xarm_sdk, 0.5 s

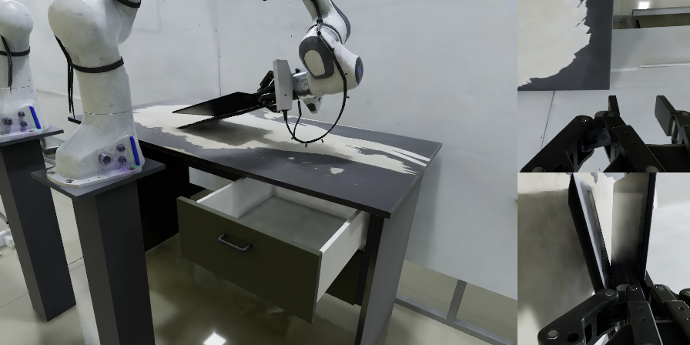R 424 -381 462, 2 95 -32, 22 31 93, 7. L 349 309 717, 49 0 -87, 1 100 1, 40. Camera -475 -1017 665, 76 52 -39, 57 -82 3
right.set_servo_cartesian([424.0, -380.7, 462.0, 109.2, -11.6, 174.9])
right.set_gripper_position(63)
left.set_servo_cartesian([349.5, 308.9, 717.1, 179.6, 29.1, 179.4])
left.set_gripper_position(387)

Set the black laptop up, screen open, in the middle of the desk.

right.set_servo_cartesian([439.4, -389.2, 461.2, 106.4, -24.0, 172.1])
right.set_gripper_position(4)
left.set_servo_cartesian([349.5, 308.8, 717.1, 179.6, 29.0, 179.4])
left.set_gripper_position(391)
